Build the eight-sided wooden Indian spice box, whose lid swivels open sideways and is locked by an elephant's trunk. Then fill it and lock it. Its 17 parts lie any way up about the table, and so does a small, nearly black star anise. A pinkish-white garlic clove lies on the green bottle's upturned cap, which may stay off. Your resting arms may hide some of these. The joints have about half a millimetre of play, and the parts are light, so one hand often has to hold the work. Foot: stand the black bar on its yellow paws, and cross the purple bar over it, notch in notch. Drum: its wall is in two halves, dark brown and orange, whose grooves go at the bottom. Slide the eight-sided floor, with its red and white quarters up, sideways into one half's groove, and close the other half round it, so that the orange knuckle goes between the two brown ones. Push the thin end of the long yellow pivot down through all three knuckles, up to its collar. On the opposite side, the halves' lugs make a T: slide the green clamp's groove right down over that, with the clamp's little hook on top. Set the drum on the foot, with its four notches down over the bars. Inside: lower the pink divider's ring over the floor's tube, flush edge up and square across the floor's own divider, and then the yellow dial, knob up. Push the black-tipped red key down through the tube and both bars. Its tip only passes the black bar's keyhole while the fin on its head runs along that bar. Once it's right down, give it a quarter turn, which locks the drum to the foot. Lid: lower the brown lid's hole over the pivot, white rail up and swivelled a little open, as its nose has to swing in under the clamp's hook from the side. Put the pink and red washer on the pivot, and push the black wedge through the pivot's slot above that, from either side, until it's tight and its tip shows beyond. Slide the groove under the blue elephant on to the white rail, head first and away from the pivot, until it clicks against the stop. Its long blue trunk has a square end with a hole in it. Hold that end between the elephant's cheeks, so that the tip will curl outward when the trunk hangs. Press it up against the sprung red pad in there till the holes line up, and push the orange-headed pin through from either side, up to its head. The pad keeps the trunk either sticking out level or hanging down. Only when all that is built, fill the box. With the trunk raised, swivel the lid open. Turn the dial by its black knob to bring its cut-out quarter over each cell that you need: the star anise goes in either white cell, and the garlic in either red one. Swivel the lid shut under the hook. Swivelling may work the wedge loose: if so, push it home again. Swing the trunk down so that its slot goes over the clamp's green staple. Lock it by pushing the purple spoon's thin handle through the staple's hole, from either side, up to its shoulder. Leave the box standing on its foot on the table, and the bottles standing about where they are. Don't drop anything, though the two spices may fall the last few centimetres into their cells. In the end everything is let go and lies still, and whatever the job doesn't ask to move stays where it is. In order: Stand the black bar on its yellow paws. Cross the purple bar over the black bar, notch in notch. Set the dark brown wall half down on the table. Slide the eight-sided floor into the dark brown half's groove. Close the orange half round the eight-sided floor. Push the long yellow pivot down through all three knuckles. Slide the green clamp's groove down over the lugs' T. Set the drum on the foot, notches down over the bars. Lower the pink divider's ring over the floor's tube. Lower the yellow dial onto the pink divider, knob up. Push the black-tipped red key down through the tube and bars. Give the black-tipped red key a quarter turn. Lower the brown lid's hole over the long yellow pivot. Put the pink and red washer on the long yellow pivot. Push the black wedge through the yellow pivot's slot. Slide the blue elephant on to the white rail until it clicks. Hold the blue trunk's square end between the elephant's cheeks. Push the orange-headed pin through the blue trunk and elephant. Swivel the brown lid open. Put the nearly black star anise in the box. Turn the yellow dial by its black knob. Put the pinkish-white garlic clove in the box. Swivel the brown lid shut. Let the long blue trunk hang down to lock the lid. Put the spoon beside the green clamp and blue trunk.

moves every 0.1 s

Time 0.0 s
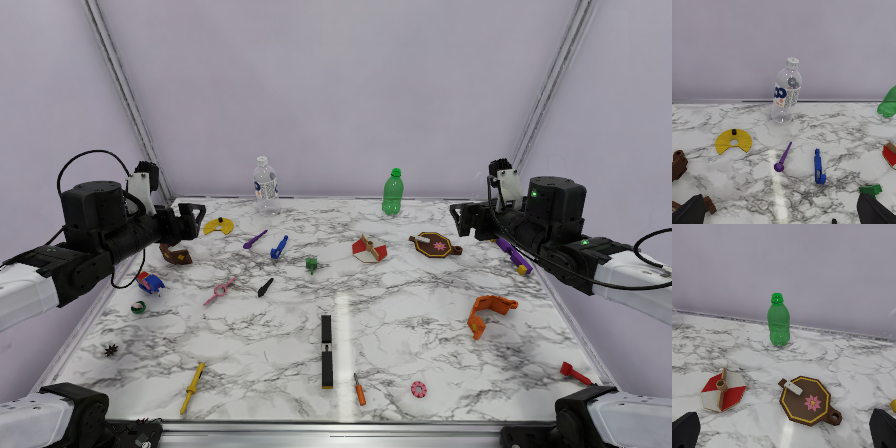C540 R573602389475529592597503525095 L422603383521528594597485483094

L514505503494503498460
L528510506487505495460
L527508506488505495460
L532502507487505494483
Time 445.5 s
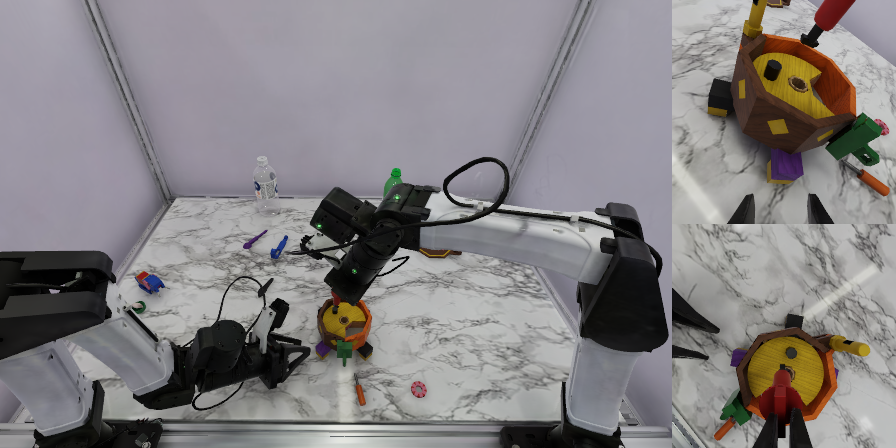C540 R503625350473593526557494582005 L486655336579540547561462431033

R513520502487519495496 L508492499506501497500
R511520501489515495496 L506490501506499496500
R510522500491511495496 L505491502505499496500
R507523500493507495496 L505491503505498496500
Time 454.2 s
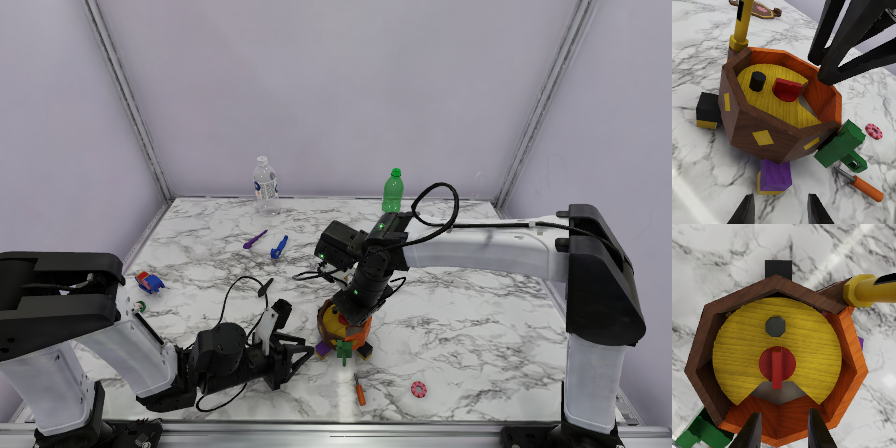C540 R510643348485597517571499571024 L488653336580535549559464428034

R494482501502500505500
R495485501502501504500
R496492501
R498499500
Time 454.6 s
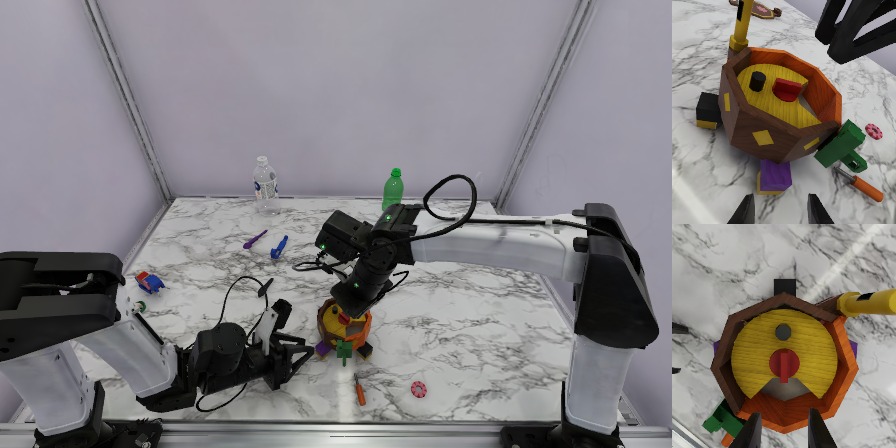C540 R508638348481596519571500570024 L488653336580535549559464428034

R500504500
R501505500
R501504500
R501504501
R501504501
R501504500
R501504500
R501504500
R501504500
R499513502
R498519504499499499500
R498524505
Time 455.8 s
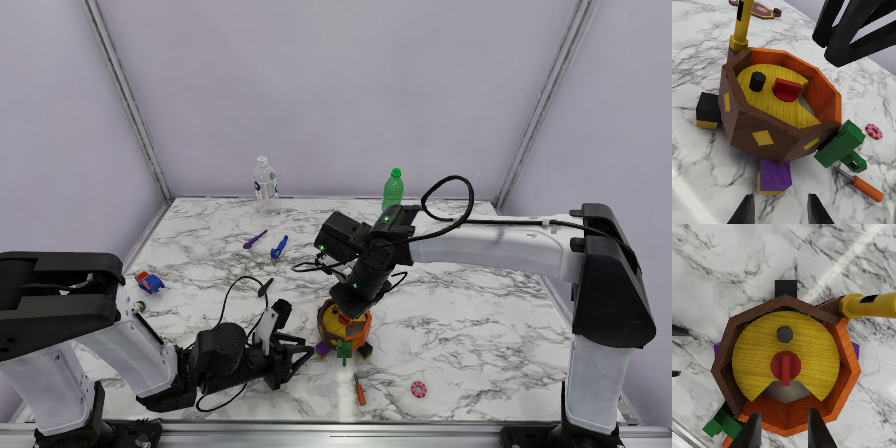C540 R508639348481596519571500570024 L488653336580535549559464428034

R498525504
R498523502
R497519503
R498517503
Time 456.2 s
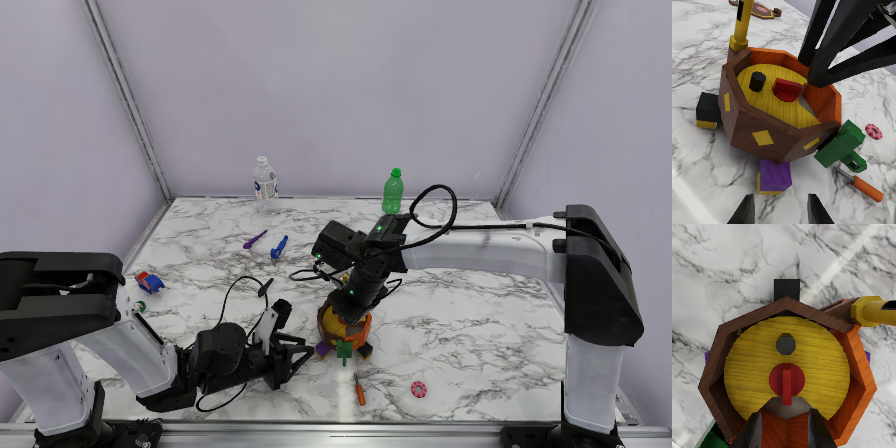C540 R507644349481596519571500570024 L488653336580535549559464428034

R498517503
R499517503
R499517503
R500515502
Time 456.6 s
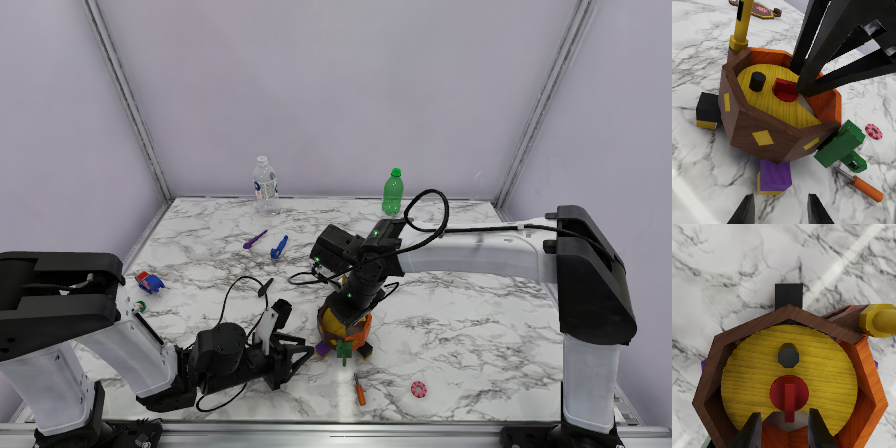C540 R506646349481596519571500570024 L488653336580535549559464428034

R501513502
R502510501
R502509501
R503509501
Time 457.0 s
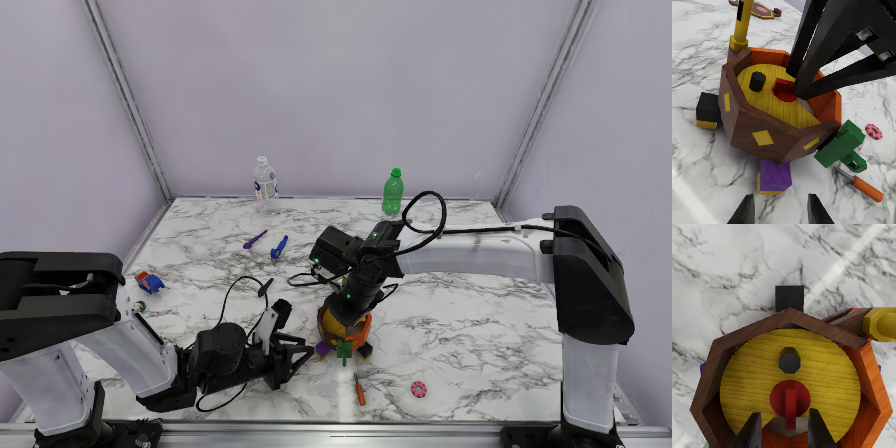C540 R506647350481596519571500570024 L488653336580535549559464428034

R503509501
R503508501
R502506501
R500502500
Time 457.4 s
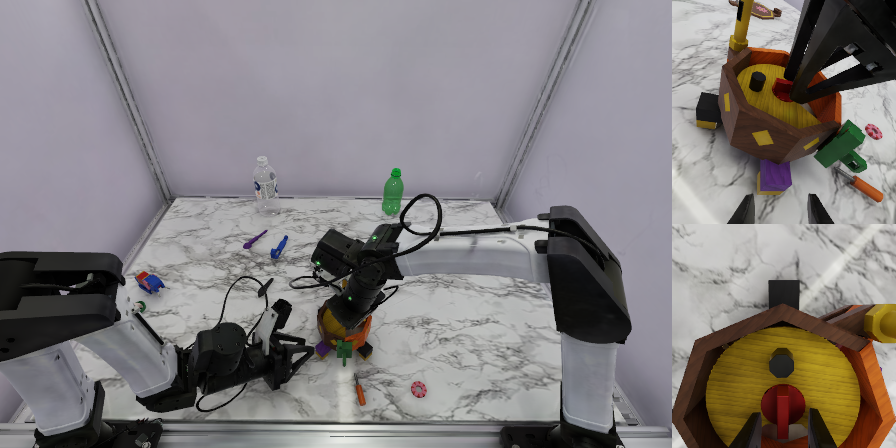C540 R507649350482597518571500570024 L488653336580535549559464428034

hold
hold
hold
hold
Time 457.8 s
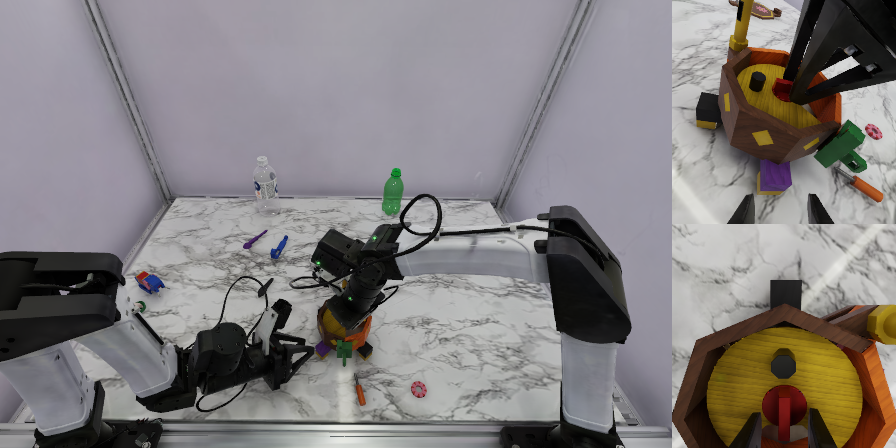C540 R506649350481597518571500571024 L488653336580535549559464428034

R499499500500500500476
R500499500500500500476
R500499500500500500489
hold
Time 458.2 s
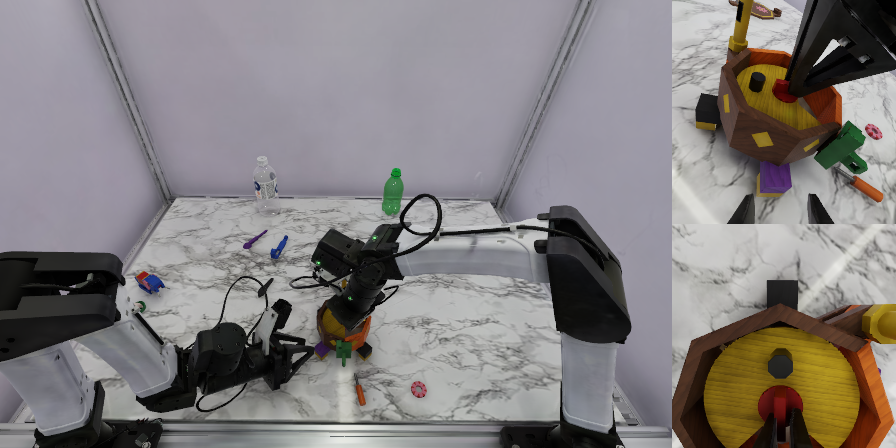C540 R507649350482597518571500571005 L488653336580535549559464428034

R499499499500500500495
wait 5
R500499499500495500496 L494497496
R500499500500492500496 L490495493
R500499500500489500496 L486494492
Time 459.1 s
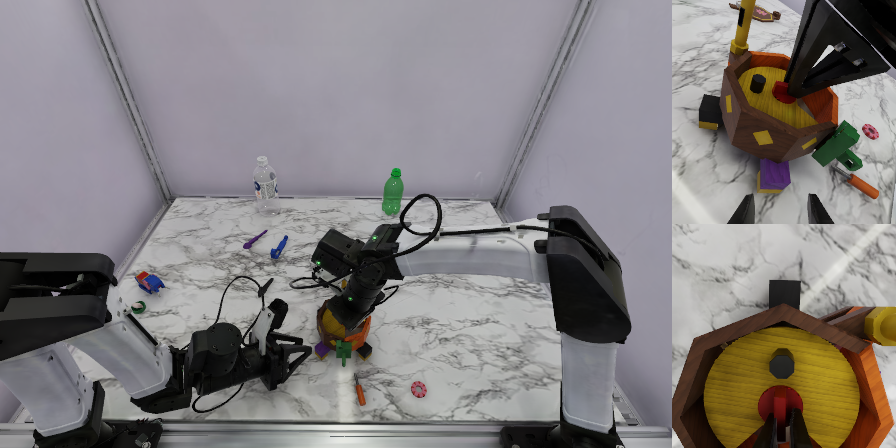C540 R507649350481597518568499573005 L486651335581533549559463428034

R501499501500489500496 L487497493
R501499500500490500496 L488503494499499503500
R501499500500493500496 L490508496498499504500
R501499500500487500496 L493509498498498504500
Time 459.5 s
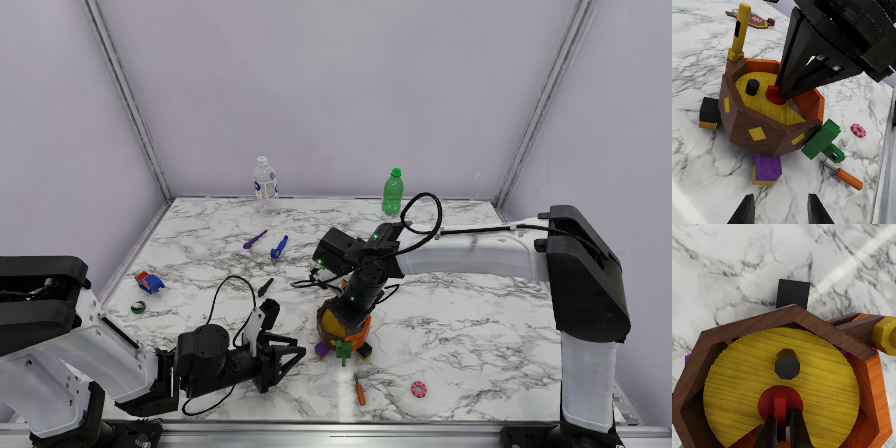C540 R507649350481597516562499579005 L484648333582532548557463427034

R501499501500482501496 L495509500498498504500
R502499501499476501496 L495509501499498504500
R502499500500473501496 L495509501499498504500
R502499500500471500496 L496508501499498504500
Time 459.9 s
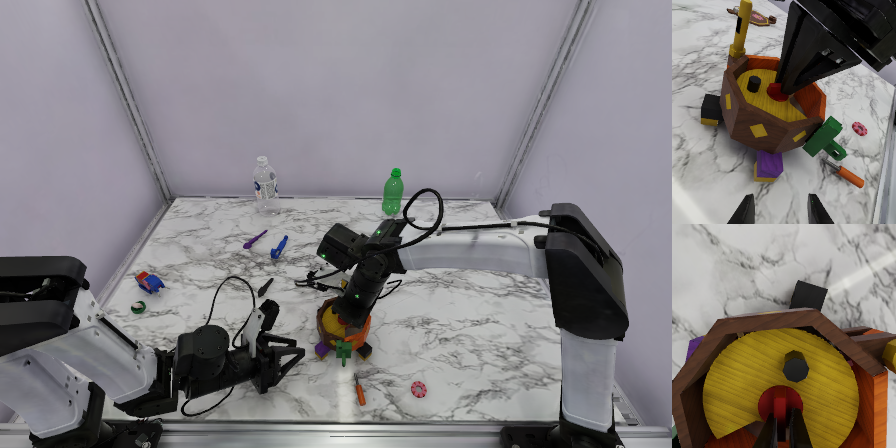C540 R507649350478597511545500589005 L483649333581533548558463427034

R502499500501470500496 L496507501499498503500
R502499500500470500496 L497505501
R502499500500470500496 L499502501
R502499500500470500496
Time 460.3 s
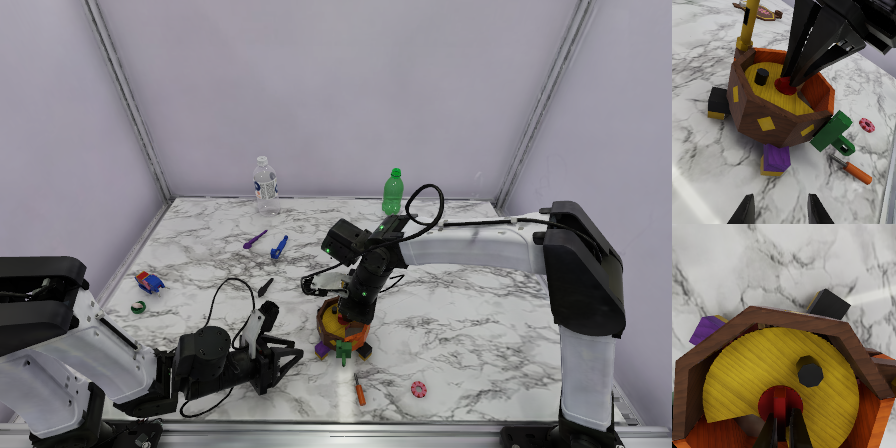C540 R507649351475597505519500598005 L483650333580535549560464428034

R502499500500470500496
R502499500500470499496
R502499500500470499496
R502499500499469499496
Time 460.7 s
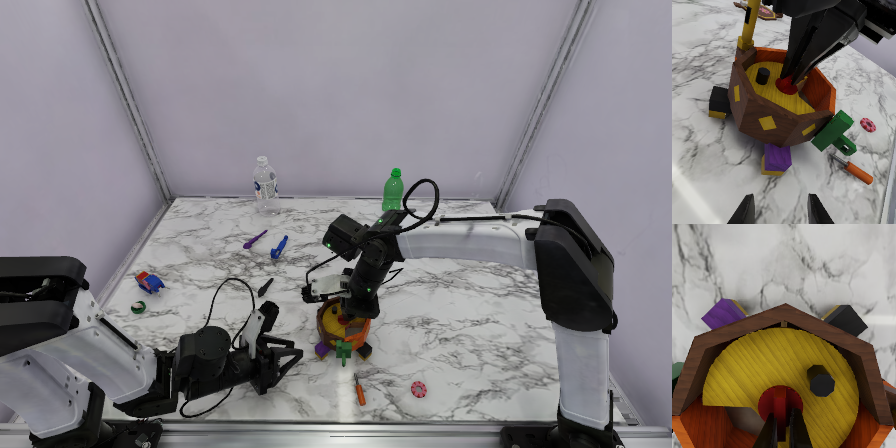C540 R507649351474597499492499600005 L482650333580535549560464429034

R503499500499469499496
R503499500499470499496
R503499500500470499496
R503499500500470500496
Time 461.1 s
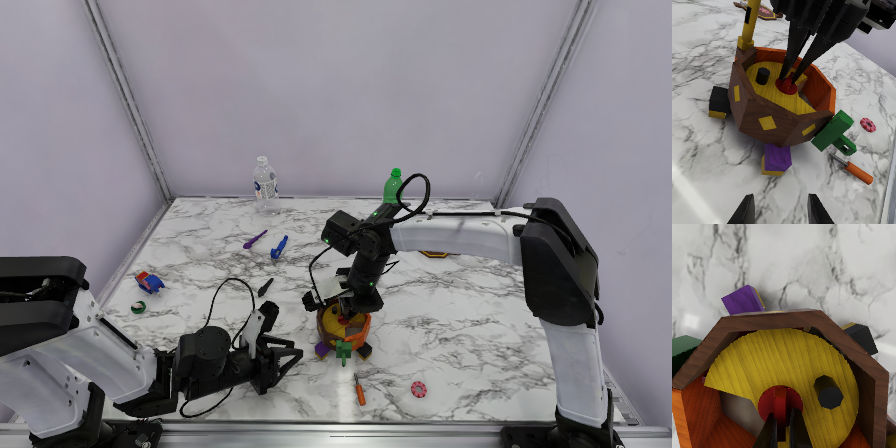C540 R507649351476597492465500594005 L482650333580535549560464429034

R503499500499470500496
R503499500499470500496
R503499501499470499496
R504499500499470499496
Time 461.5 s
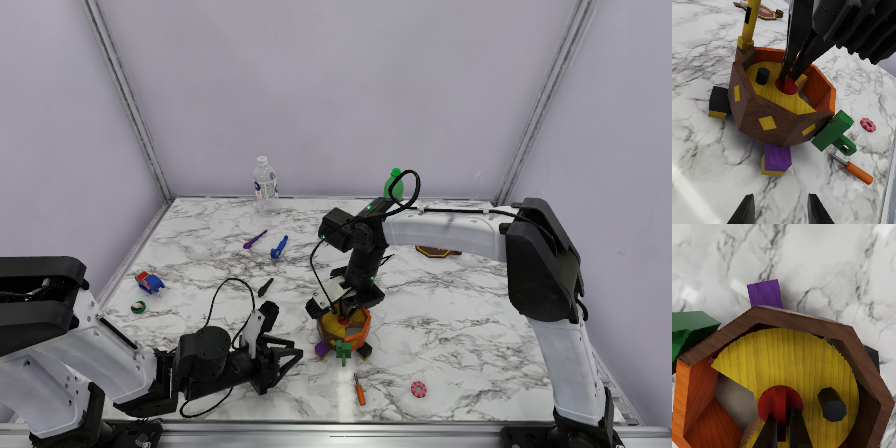C540 R506649351480597485441500581005 L482650333580535549560464429034

R504499500499470499496
R504499500499478500496
R504499500499486500496
R504499500499493501496
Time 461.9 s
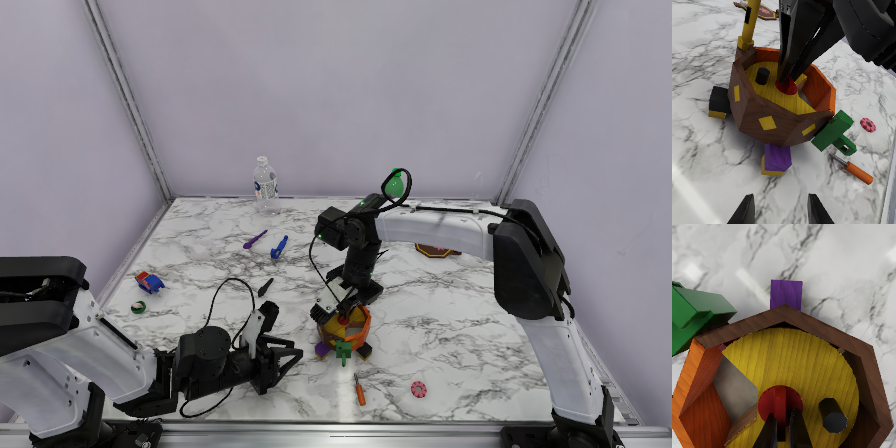C540 R506649351483597482426499567005 L482650333580535549560464429034

R504499500499497500496
R503499500
R504499500
R504499500
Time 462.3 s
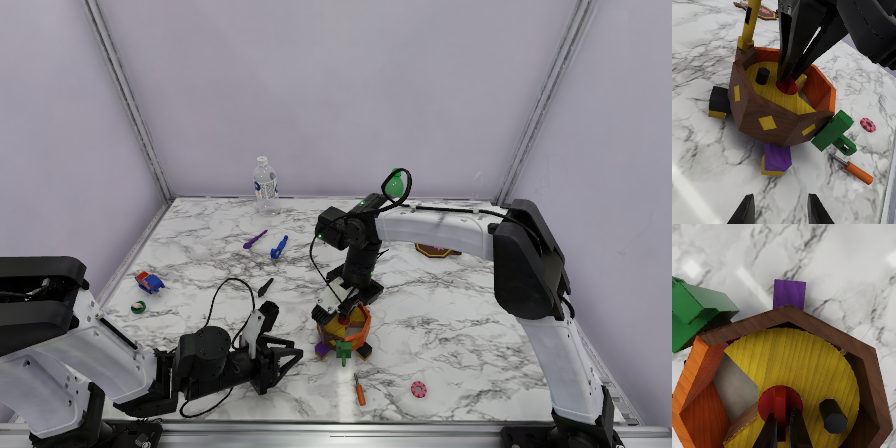C540 R506649351483597482424499565005 L482650333580535549560464429034

R503499500
R502499500
R502499500
R502499500
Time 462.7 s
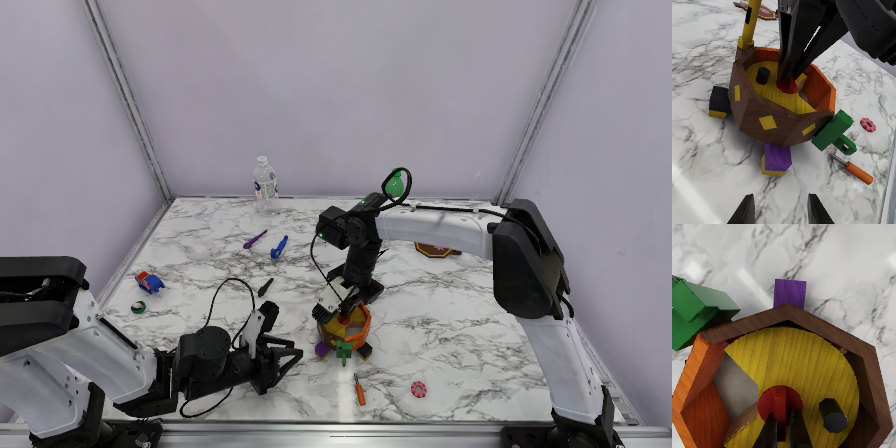C540 R507649351483597481424500565005 L482650333580535549560464429034

R502499500
hold
hold
hold
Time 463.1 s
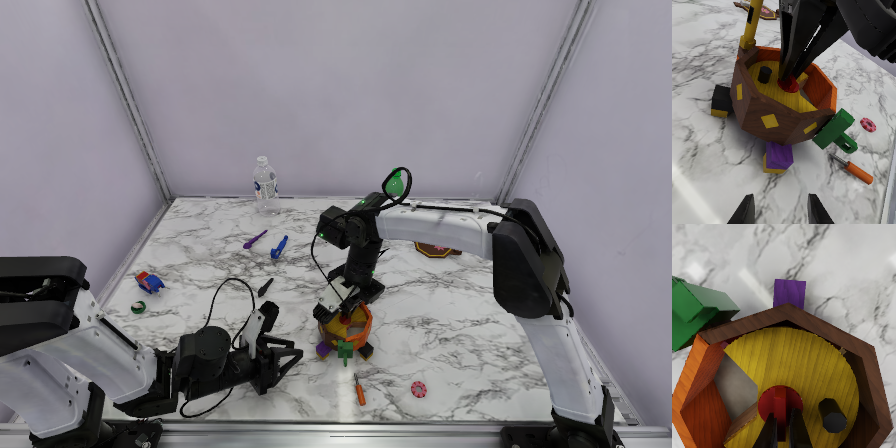C540 R507649351483597480425500566005 L482650333580535549560464429034

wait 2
R500499500501500500520
R499499500501500500520
R499499500501500500517
R498499501
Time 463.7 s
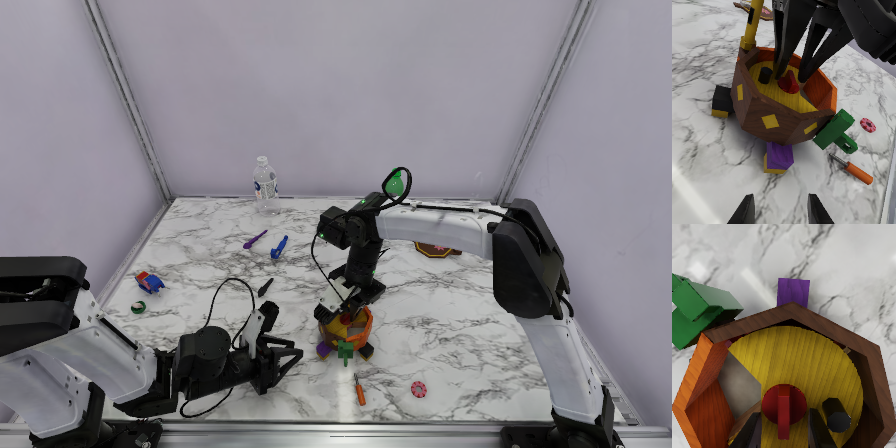C540 R508649351484597480425502566024 L482650333580535549560464429034

R498500501
R498500501
R497499500
R497499500
R497499500
R498499500
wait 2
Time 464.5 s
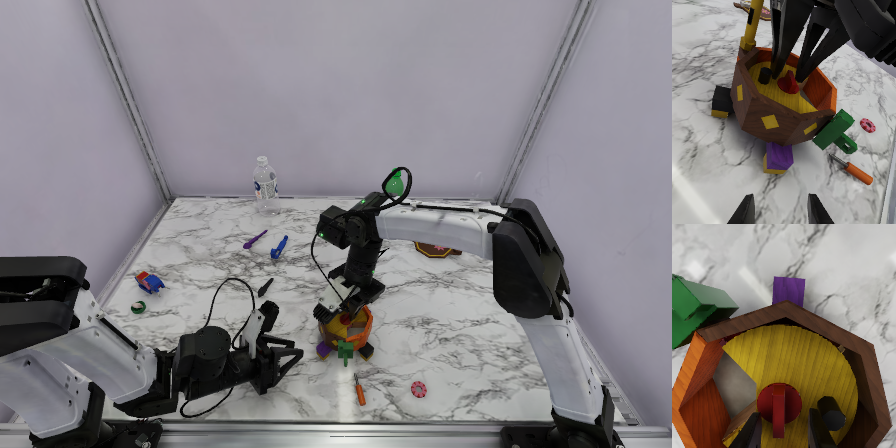C540 R507649352484597481425500566024 L483650333580535549560464429034

hold
hold
hold
R502493501 L498501515501498506500
R503488502 L497501530501495511500
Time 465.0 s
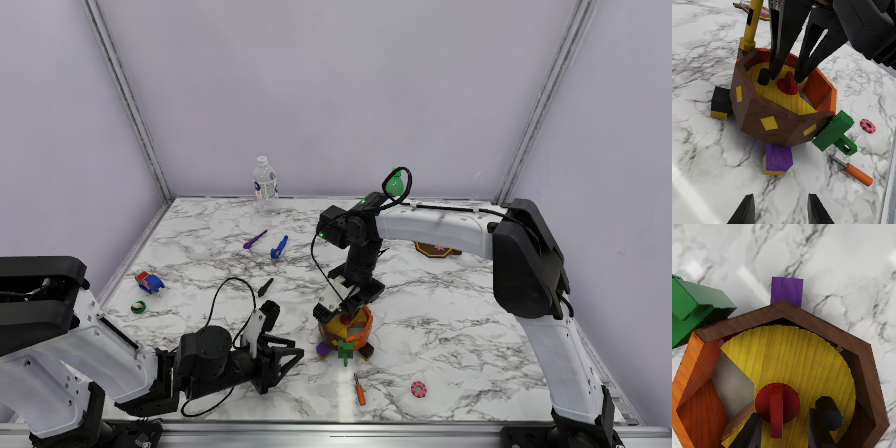C540 R507649352484597481425500566024 L483650334579536550561465429034

R503487502 L497501529501495511500
R505479503499501500500 L489501534500494515500
R508474506499504500500 L482506533499495519500
R508476505499504500500 L482507527498496518500
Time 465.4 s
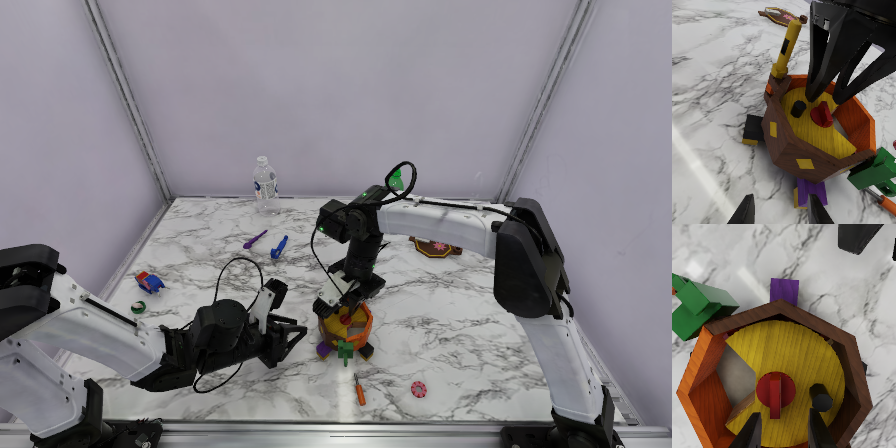C540 R507645353483597482425500566024 L483647346571541556569471434034

R512478509498511499500 L478504527497496518500
R515479510497517498500 L473505525495496521500
R513481509498516499500 L475505521496497518500
R513479511498519499500 L470498521495496518500
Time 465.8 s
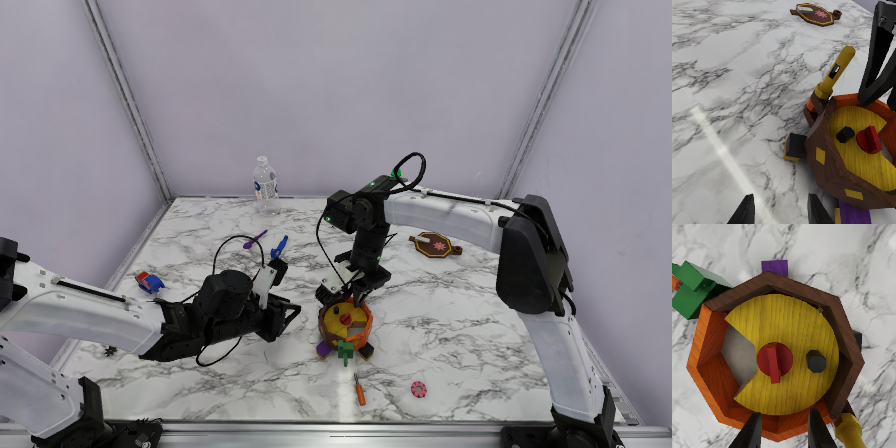C540 R510642356483597482434502575024 L479644355562551560576480438034

R513478512498521500500 L465499518494497519500
R511481509498518499500 L467500515494497517500
R512482511498520499500 L463494514493497516500
R512482511498521500500 L459494508491498517500
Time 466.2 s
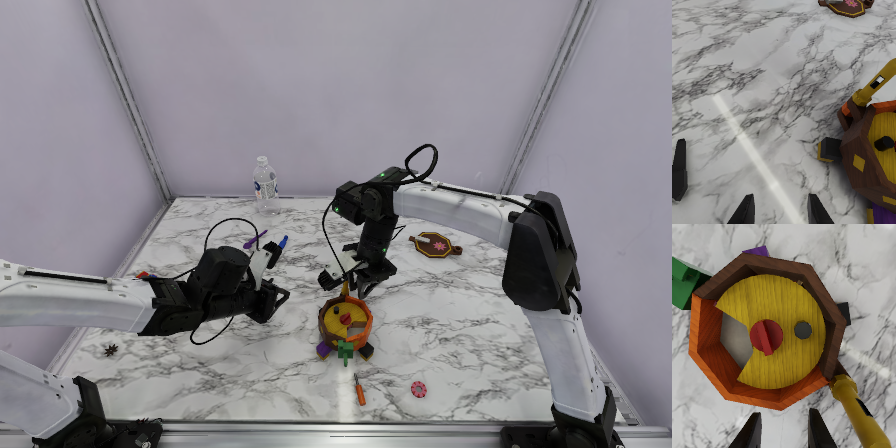C540 R513639359481597483448505585024 L471641361552560561581487443034

R511483509498519500500 L460495506491498516500
R513481510498520500516 L457490503491498515500
R513482510498521500516 L455491498490498515500
R513485509497519499510 L456493495489498515500
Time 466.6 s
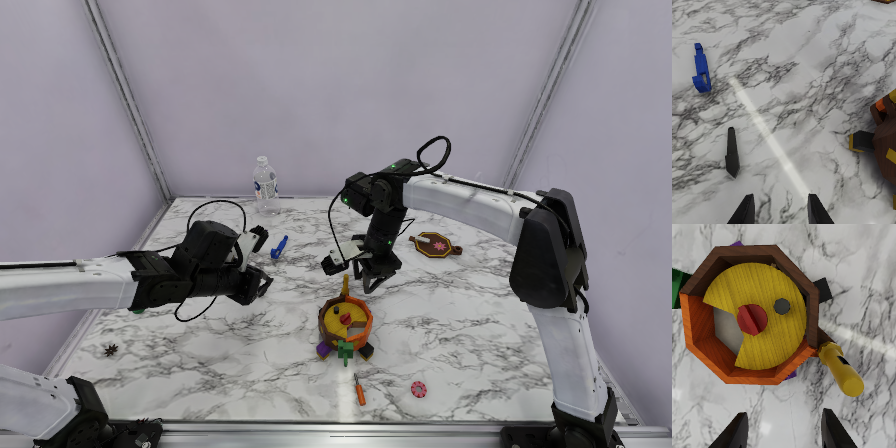C540 R516636362479597486465506593039 L461635365542568560585493448034

R513485509497520499500 L454489492489498514500
R514485508497520499500 L453488487488498514500
R513484509498520500500 L451489484488498513500
R513482509498521500500 L451488479487498512500
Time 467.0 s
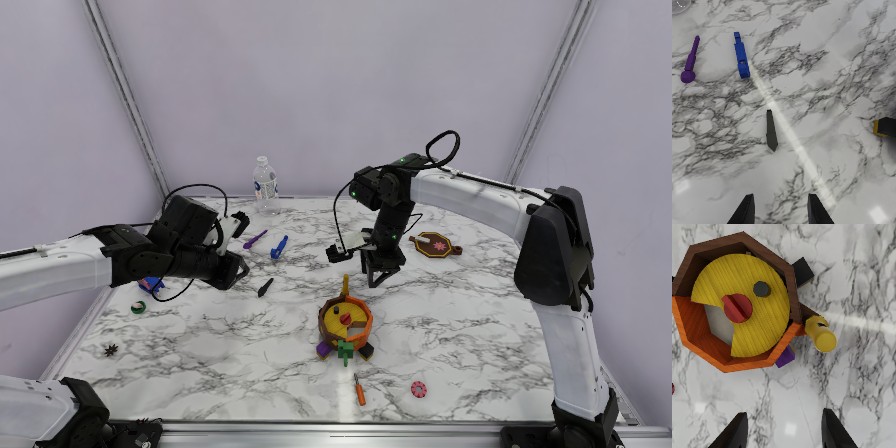C540 R519634365478597487482509598039 L450628366533575557588498452034

R514482510498521500500 L451488474487499512500
R514484509498520500500 L455490472486499511500
R516484510497522500500 L467496476489500508500
R517482511497525500500 L479503480490501506500
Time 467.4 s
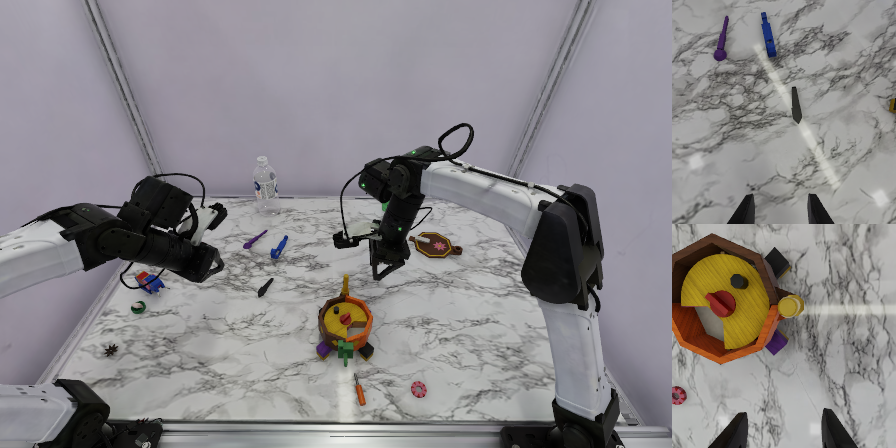C540 R523631368476596489502511599039 L440622362526581553589501454034

R519481511496528500500 L488509484492502504500
R520481511496529500500 L491507488494501503500
R520481511496530500500 L493504491496501502500
R520481511496530501500 L493504492496500502500
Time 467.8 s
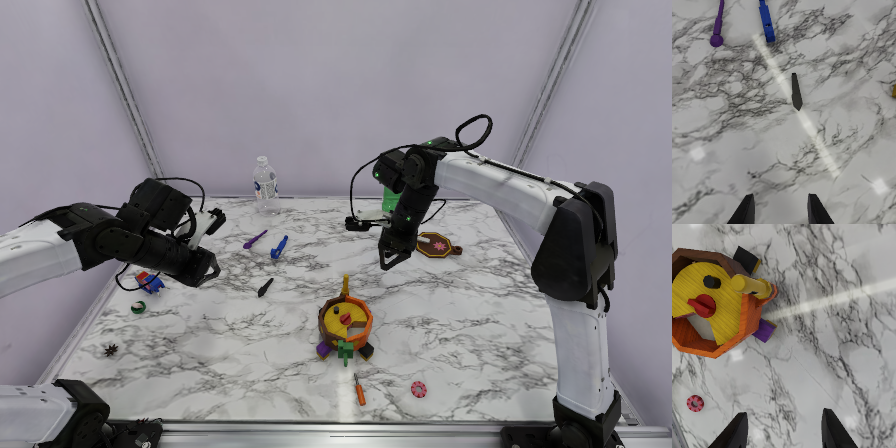C540 R528628372474596493528515595039 L438624360524583550588502453034

R521482510496530501500 L494503494497500501500
R521482510496530501500 L496501496
R521484509495530501500 L498499498
R521486508494530500500
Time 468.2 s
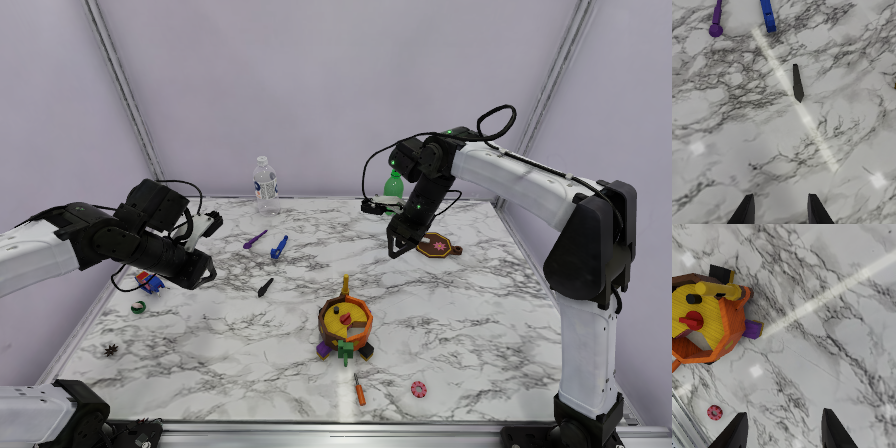C540 R533623376471596497553518583039 L437624359524585548588501453034

R521487507494530500500
R521487507494530501500
R521486508495529501500
R522485508495530502500
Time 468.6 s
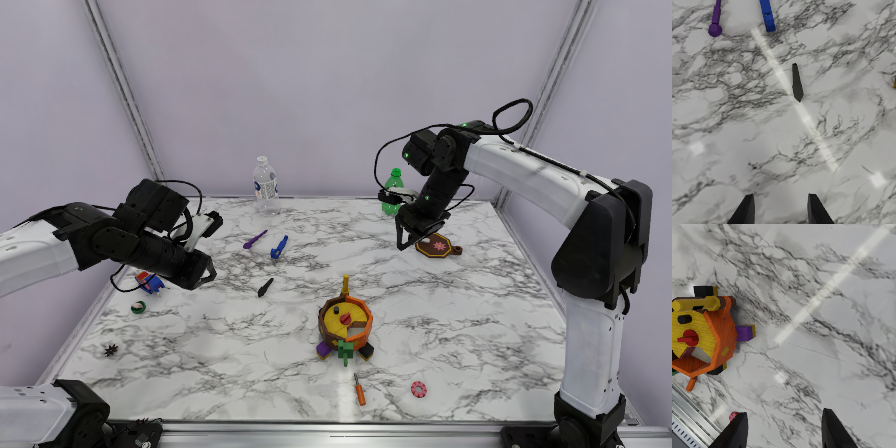C540 R539621378471596500573523564039 L437624359524585548588501453034

R521488508495530501500
R521490509495530501500
R520492510494529501500
R520494511494529501500
